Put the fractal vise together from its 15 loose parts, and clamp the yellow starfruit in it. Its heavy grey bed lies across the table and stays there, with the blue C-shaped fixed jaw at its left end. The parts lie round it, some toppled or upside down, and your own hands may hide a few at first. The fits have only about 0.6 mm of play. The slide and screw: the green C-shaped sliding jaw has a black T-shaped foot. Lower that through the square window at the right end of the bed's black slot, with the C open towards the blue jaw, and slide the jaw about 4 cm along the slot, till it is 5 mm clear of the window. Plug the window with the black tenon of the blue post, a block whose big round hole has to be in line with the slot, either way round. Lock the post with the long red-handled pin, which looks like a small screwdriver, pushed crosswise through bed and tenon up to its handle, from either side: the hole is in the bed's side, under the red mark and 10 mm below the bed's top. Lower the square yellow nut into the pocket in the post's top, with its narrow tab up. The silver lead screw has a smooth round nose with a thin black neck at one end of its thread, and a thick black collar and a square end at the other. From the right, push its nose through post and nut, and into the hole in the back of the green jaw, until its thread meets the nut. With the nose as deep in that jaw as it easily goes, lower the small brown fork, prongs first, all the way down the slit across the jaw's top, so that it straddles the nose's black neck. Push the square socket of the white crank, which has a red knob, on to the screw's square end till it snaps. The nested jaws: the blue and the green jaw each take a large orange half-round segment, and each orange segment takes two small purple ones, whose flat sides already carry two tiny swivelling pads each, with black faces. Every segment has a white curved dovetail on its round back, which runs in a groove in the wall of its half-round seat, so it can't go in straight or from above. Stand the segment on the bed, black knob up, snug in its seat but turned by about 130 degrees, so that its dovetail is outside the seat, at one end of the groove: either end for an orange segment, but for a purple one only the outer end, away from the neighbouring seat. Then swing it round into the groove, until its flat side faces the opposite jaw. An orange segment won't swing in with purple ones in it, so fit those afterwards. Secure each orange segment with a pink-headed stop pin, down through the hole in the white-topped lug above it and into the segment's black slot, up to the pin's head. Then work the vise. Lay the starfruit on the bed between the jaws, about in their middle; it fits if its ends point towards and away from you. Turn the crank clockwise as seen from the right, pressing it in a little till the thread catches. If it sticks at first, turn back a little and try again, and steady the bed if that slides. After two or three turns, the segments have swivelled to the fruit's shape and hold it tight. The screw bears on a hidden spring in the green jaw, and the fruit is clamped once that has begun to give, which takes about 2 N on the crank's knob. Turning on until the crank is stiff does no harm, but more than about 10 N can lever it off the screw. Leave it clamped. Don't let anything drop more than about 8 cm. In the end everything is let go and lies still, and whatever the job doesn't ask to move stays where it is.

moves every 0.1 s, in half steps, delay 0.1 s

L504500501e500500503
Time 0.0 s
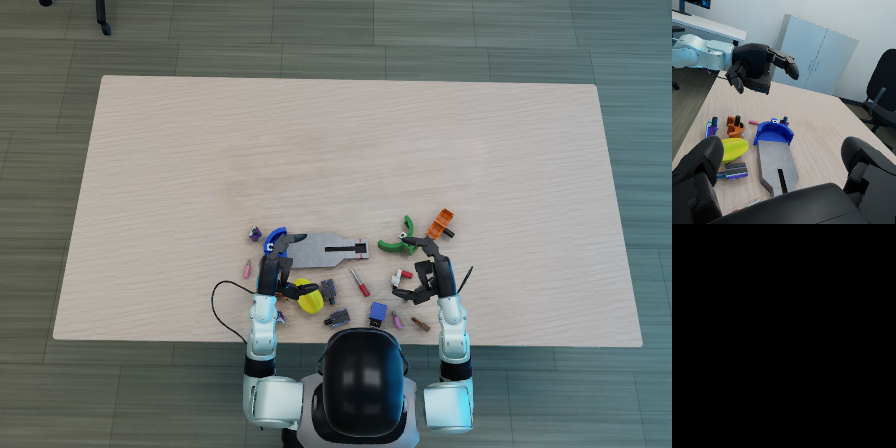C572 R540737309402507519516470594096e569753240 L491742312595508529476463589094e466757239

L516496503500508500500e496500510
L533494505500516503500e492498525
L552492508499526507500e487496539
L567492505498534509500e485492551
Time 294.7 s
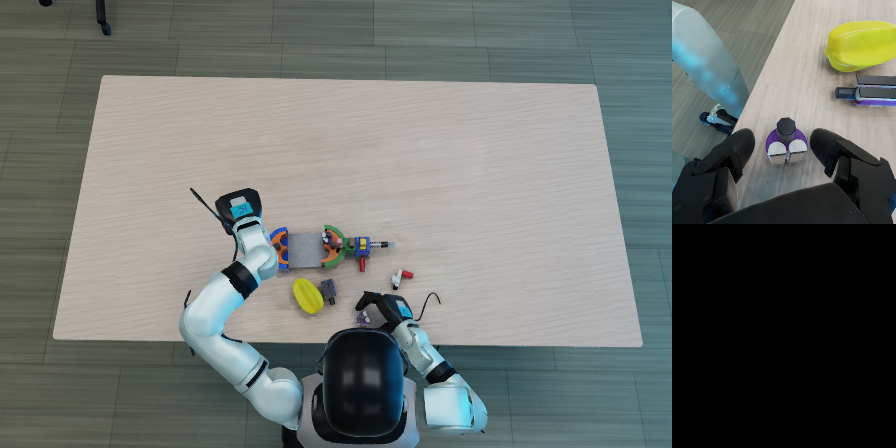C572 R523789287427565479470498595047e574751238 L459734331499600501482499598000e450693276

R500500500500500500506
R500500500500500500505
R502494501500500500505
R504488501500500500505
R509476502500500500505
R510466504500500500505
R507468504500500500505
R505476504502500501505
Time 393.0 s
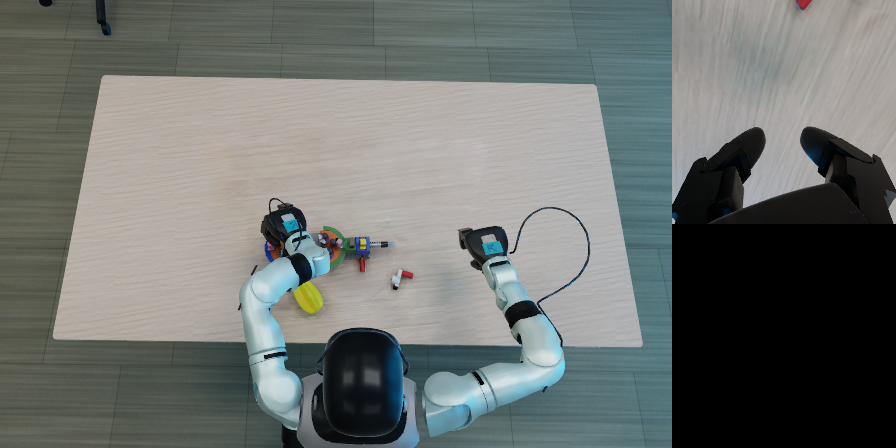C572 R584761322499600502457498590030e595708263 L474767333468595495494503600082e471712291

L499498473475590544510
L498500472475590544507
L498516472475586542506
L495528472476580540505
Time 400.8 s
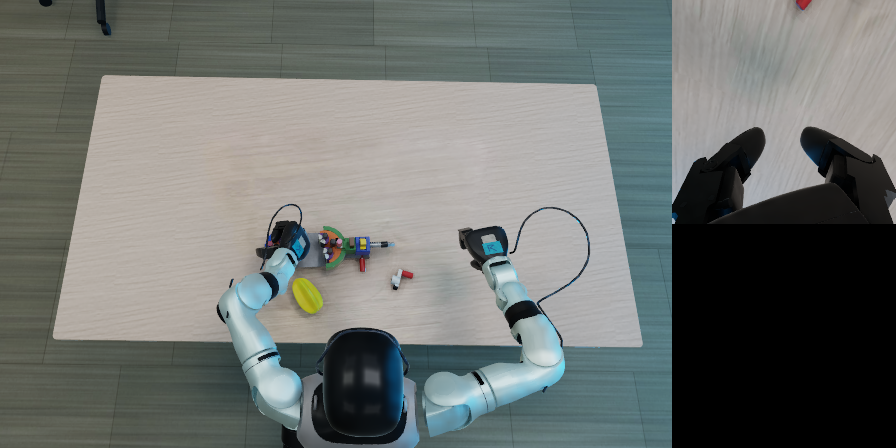C572 R584761322499600502457498590030e595708263 L467784333436573524569541559089e461720286

L504496501
L504498501
L504498501
hold
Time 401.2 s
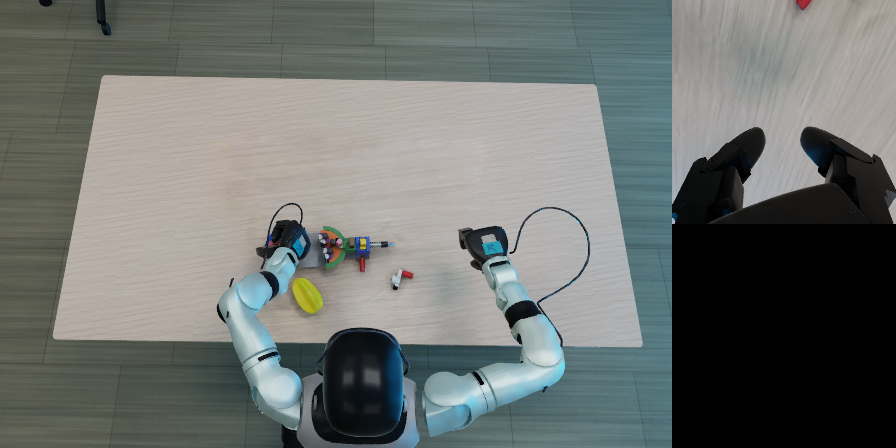C572 R584761322499600502457498590030e595708263 L467784333436573524569541560089e461720286

hold
hold
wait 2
L501490498
L503480500
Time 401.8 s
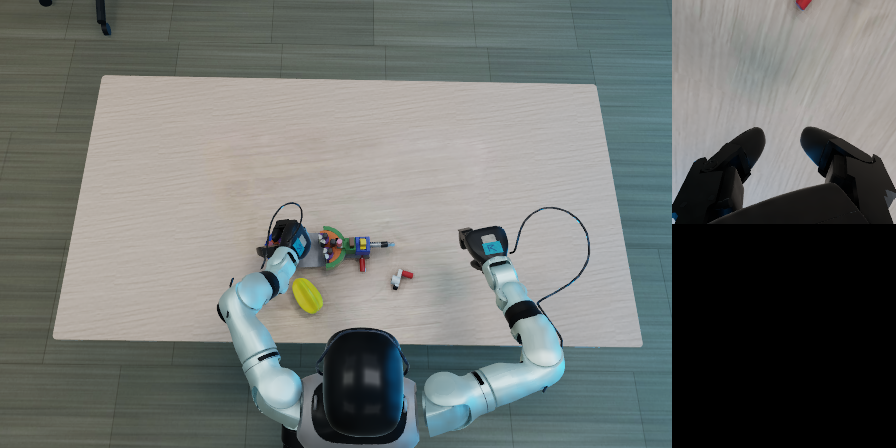C572 R584761322499600502457498590030e595708263 L468784334437574524569540560089e461719286

L503462500
L500452497
L502458494
L504472493
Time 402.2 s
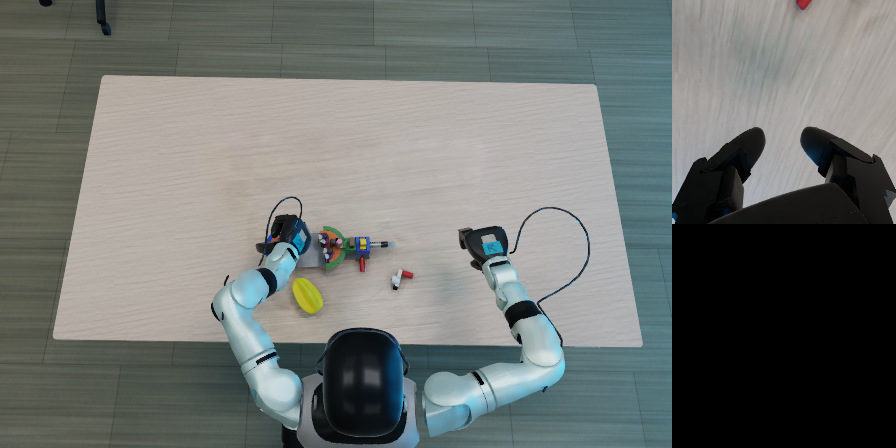C572 R584761322499600502457498590030e595708263 L468776334437574523569539561089e459714286

L502488494
L498496496
hold
hold
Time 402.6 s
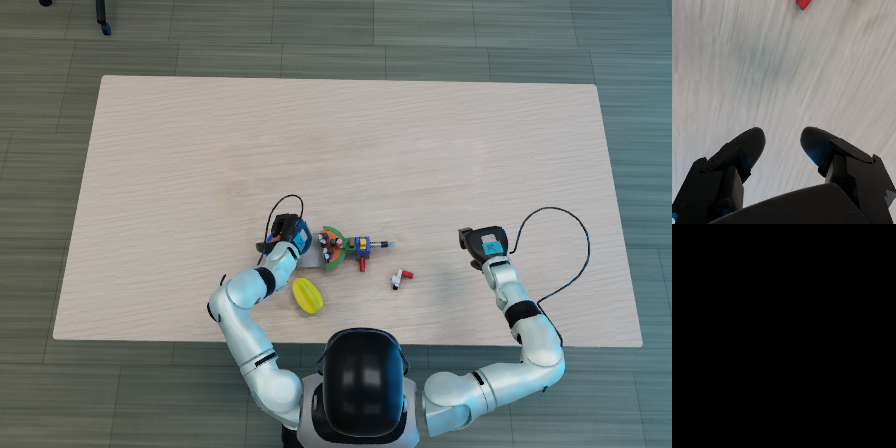C572 R584761322499600502457498590030e595708263 L469774333437574523569540561089e458711286

hold
hold
hold
hold
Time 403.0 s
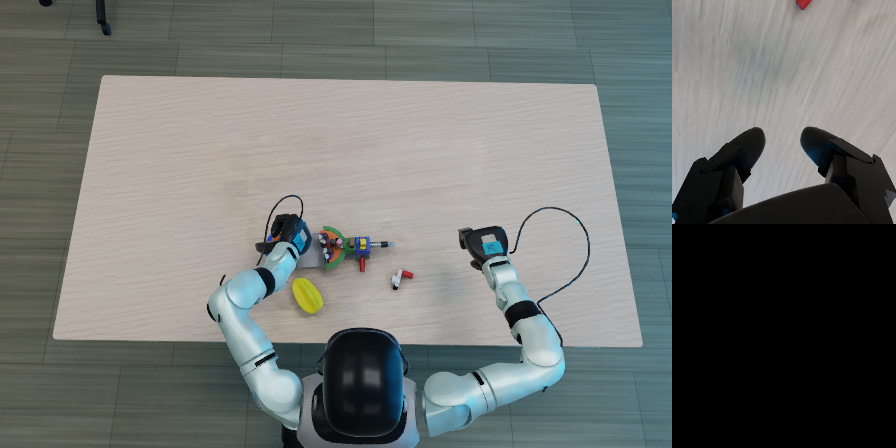C572 R584761322499600502457498590030e595708263 L469774333437574523569540560089e458711286

hold
L501494496504500498500
L505488491510498495500
L510500479525500492500
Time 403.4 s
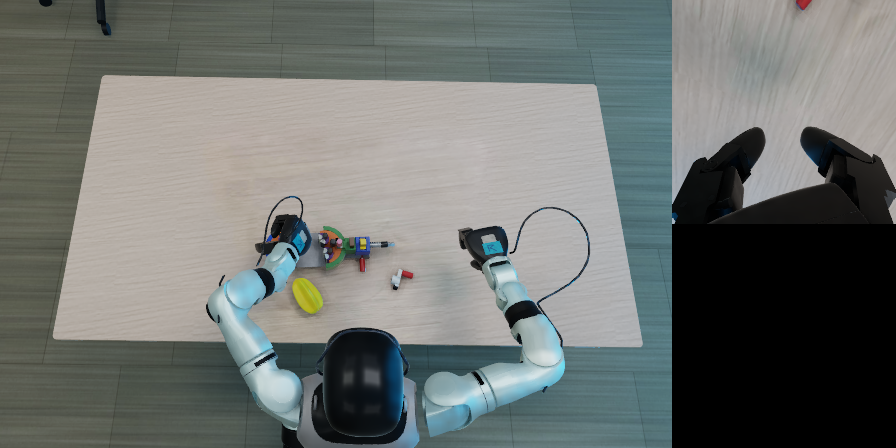C572 R584761322499600502457498590030e595708263 L468773333437574524569539561089e458712286

L514516472538502490500
L512536474535502490500
L513546482528502492500
L508544497517502496500
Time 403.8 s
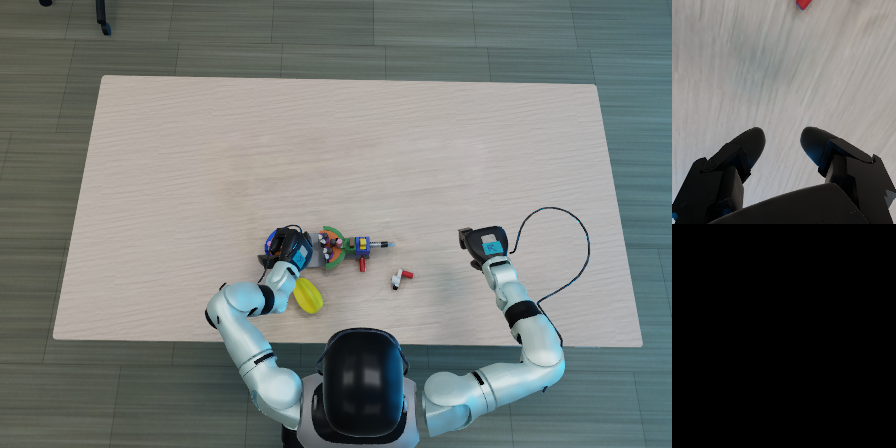C572 R584761322499600502457498590030e595708263 L471779327441572537571525565089e457719284

L502538504513500498500
L499524507507500498500
L497520503
L496512502
